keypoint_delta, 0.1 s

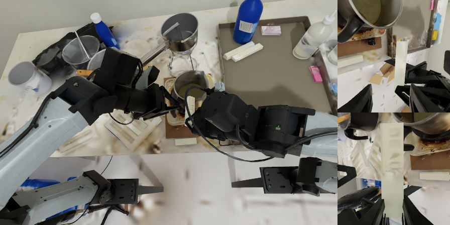R -2 502 176, -61 71 35, 74 67 -6, 22. L -61 470 212, 66 74 12, 74 -67 1, 45. Camera 727, -13 92 38, 99 14 0

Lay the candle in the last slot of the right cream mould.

R493494502506503504486487506 L506493506509488499506498504
